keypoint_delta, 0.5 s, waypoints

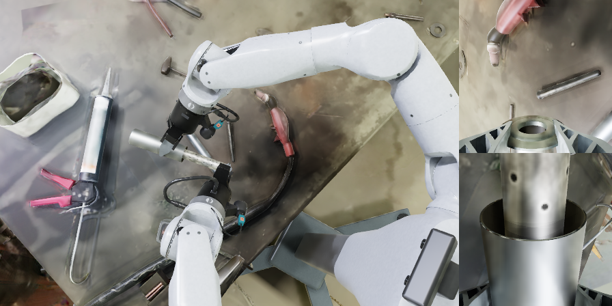R -152 883 185, -52 67 -53, -23 -70 -67, 40. L -13 880 133, 24 71 66, -25 70 -67, 23. Camera 1055, 0 98 19, 100 0 0

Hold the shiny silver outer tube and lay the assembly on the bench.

R500500500491472473509528527 L433500523504484516492517485
